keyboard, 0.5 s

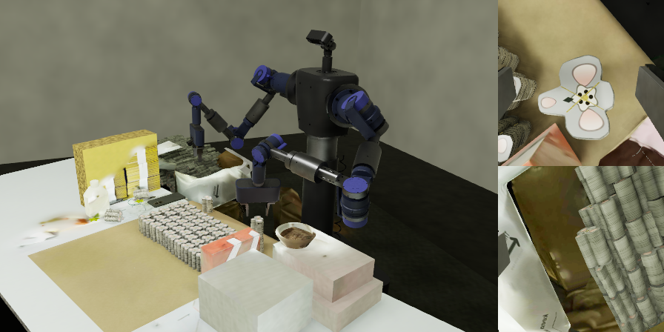R -276 773 2261, -1 100 1, -35 -2 94, 90. L 31 747 1531, -1 90 43, 100 -1 5, 66. Camera 904, 0 34 94, 100 0 0

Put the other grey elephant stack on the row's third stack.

L> r21 w1
